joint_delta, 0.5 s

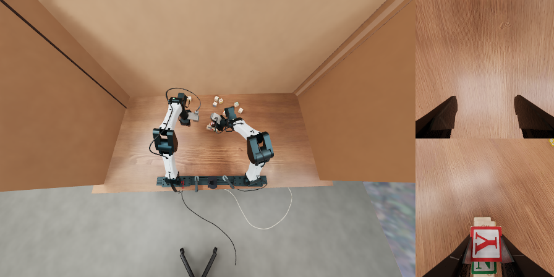R joints 18 114 73 -16 -38 -42, 415 -13 90, 23 70 -68, 95 -32 -1, 29. L joints -8 127 112 -75 11 87, 428 169 103, -1 -20 -98, -100 6 0, 61. Camera 27 36 906, 32 -1 -95, -1 -100 1

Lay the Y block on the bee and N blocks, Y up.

R500501500500499500534 L500500500500500500501
